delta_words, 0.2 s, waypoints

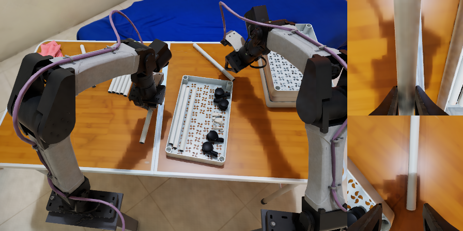R 179 644 575, -31 89 34, 79 3 62, 40. L -107 642 400, 0 100 1, 98 0 -19, 15. Camera 731, -4 87 50, 100 5 0

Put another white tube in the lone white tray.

R right 6 up 6 away 6 tipaway 1 cw 2 tipright 1 open 1 L right 87 down 1 away 1 tipnear 1 ccw 4 close 15
